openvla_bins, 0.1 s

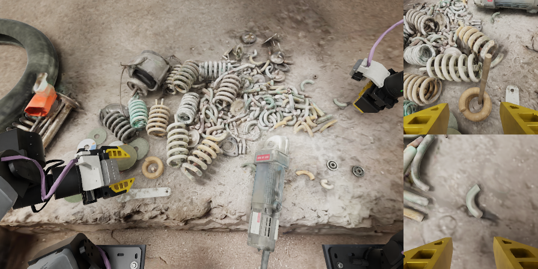R 452 -100 628, -19 17 97, 63 -74 26, 34. L -161 74 474, 78 -11 61, 26 95 -17, 44. Camera 582, 0 -45 -89

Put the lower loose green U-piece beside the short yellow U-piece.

128 128 129 128 128 128 91 128 128 128 128 128 128 121
